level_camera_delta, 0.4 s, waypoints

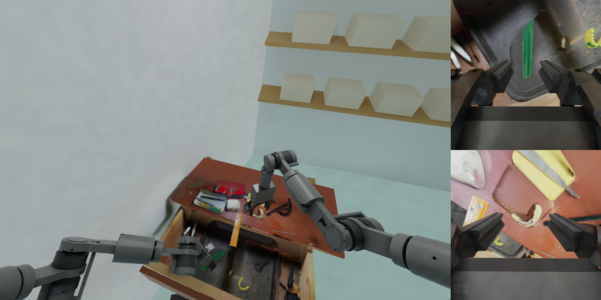R 153 865 462, 0 100 -1, 94 0 33, 72. L -88 993 291, 11 98 14, 66 3 -75, 45. Base. Camera 1084, 0 70 71, 100 1 0

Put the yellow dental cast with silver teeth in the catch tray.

R498509499500501500502 L500500500500500500501 B500500500
